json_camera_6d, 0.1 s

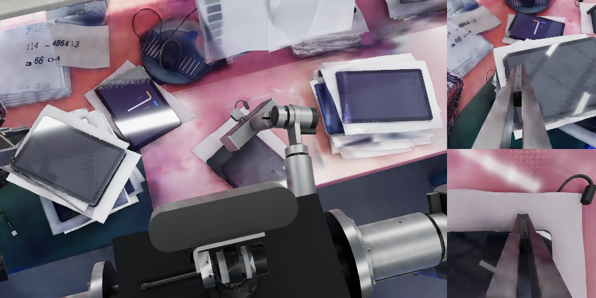R 32 -55 1347, -29 6 96, 73 -64 26, 0. L -476 -45 1122, 39 -17 91, 80 55 -24, 0. Camera 1231, 0 -40 -92
{"right": {"position": [0.032, -0.055, 1.347], "rotation": [-0.623, -0.768, -0.146, 0.726, -0.638, 0.258], "gripper": 0.000}, "left": {"position": [-0.476, -0.045, 1.122], "rotation": [0.462, -0.815, -0.351, 0.797, 0.555, -0.238], "gripper": 0.000}}

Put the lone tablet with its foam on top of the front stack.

{"right": {"position": [0.037, -0.054, 1.324], "rotation": [-0.626, -0.768, -0.133, 0.724, -0.636, 0.266], "gripper": 0.002}, "left": {"position": [-0.477, -0.045, 1.121], "rotation": [0.462, -0.815, -0.351, 0.798, 0.555, -0.238], "gripper": 0.000}}
